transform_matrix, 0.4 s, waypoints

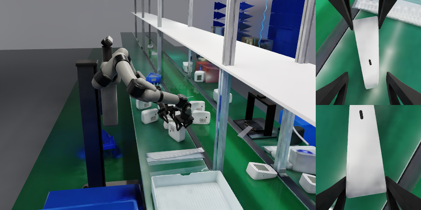R 419 -195 90, -16 29 -94, 89 45 -1, 49. L 372 -100 103, 31 -70 -64, -91 -41 0, 52. Camera 73 -1745 820, 12 93 -34, 99 -13 0
right matrix: -0.422 0.893 -0.157 0.419 0.843 0.450 0.293 -0.195 0.333 -0.008 -0.943 0.090; gripper: 0.049
left matrix: 0.259 -0.914 0.313 0.372 -0.587 -0.406 -0.701 -0.100 0.767 -0.002 -0.641 0.103; gripper: 0.052

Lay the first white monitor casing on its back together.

right matrix: -0.422 0.893 -0.157 0.419 0.843 0.450 0.294 -0.196 0.333 -0.008 -0.943 0.090; gripper: 0.042
left matrix: 0.264 -0.913 0.310 0.372 -0.592 -0.407 -0.696 -0.107 0.762 0.001 -0.648 0.092; gripper: 0.051
